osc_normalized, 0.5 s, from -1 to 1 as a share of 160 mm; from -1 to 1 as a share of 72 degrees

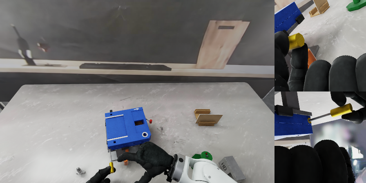R 268 10 151, -41 74 -53, -78 -58 -22, 71, tips -27 -105 192, -10 -198 205, 2 -129 114, 45 -151 89, 21 -128 75. L 291 90 103, 72 -54 43, 13 -51 -85, 11, tips -15 151 200, -17 160 188, -16 130 115, -2 131 104, 11 127 98. Camera 86 -10 711, 72 0 -70, 1 -100 1

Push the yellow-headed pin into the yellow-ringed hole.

[0.000, 0.000, 0.000, 0.000, 0.000, 0.000, -0.49, 0.000, 0.000, 0.000, 0.000, 0.000, 0.000, 0.000, 0.000, 0.000, 0.000, 0.000, 0.000, 0.000, 0.000, 0.000, 0.078, 0.017, 0.000, 0.000, 0.000, 0.000, 1.00, 0.000, 0.000, 0.000, 0.000, 0.000, 0.000, 0.000, 0.000, 0.000, 0.000, 0.000, 0.000, 0.000, 0.000, 0.000]
